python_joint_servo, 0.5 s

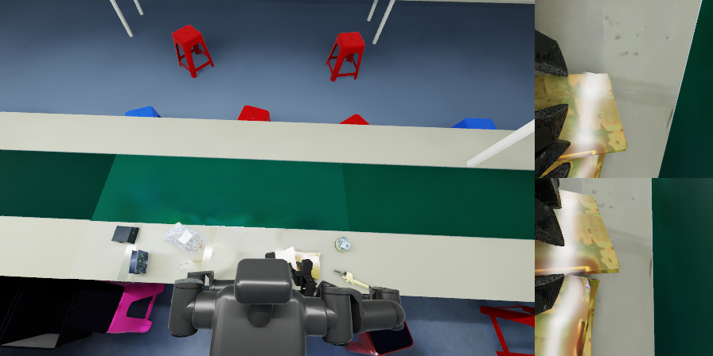R joints -8 -61 88 -115 -65 -18 -43, 198 -163 79, 56 23 -79, 13 -97 -19, 34. L joints -13 20 -88 -103 78 -12 74, 185 -78 78, 41 -14 -90, 14 -97 21, 34. Camera 70 -18 1469, 43 2 -90, 4 -100 0
right.servo_j([-0.141, -1.059, 1.540, -1.999, -1.130, -0.311, -0.752])
right.gripper.move(0.034)
left.servo_j([-0.223, 0.357, -1.534, -1.789, 1.355, -0.212, 1.290])
left.gripper.move(0.034)

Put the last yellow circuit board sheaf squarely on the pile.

right.servo_j([-0.041, -1.204, 1.527, -1.928, -1.247, -0.549, -0.593])
right.gripper.move(0.033)
left.servo_j([-0.284, 0.064, -1.535, -1.500, 1.398, -0.062, 1.199])
left.gripper.move(0.033)
